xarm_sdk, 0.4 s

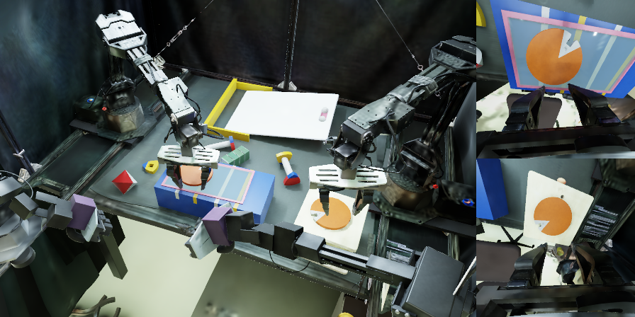R -255 -305 175, 1 -5 -100, 27 -96 5, 50. L -250 73 101, -2 -1 -100, 24 -97 1, 50. Camera -799 -279 800, 68 27 -68, 37 -93 0
right.set_servo_cartesian([-255.1, -305.2, 175.4, 177.0, 0.5, 15.4])
right.set_gripper_position(681)
left.set_servo_cartesian([-250.4, 72.9, 100.8, 179.5, 1.1, 13.9])
left.set_gripper_position(676)

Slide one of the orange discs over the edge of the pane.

right.set_servo_cartesian([-268.3, -304.9, 170.0, 179.7, -0.8, 16.5])
right.set_gripper_position(683)
left.set_servo_cartesian([-249.8, 74.4, 97.6, 179.9, 0.6, 13.9])
left.set_gripper_position(682)
